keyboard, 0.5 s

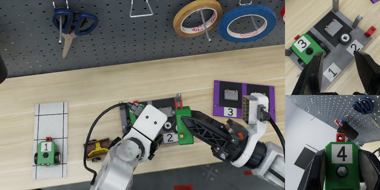R 73 494 143, -88 -17 45, 10 86 50, 40. L 21 713 178, 36 76 54, 82 3 -58, 41. Camera 787, 0 94 35, 100 0 0

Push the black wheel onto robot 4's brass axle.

R> d3 r4 w1 l1 x11 L> d18 f19 w8 q3 l1
